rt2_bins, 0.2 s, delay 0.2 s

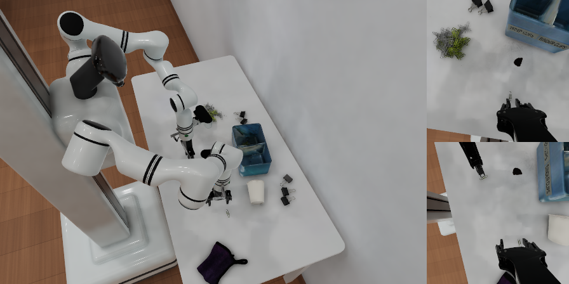R 303 -259 60, -4 0 -100, 98 -19 -4, 62. L 262 -13 52, 0 0 -100, 16 -99 0, 20. Camera 129 -678 1088, 20 54 -82, 94 -34 0

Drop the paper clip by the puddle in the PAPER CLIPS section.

0 129 120 114 128 127 140 0 128 127 118 128 128 128 179
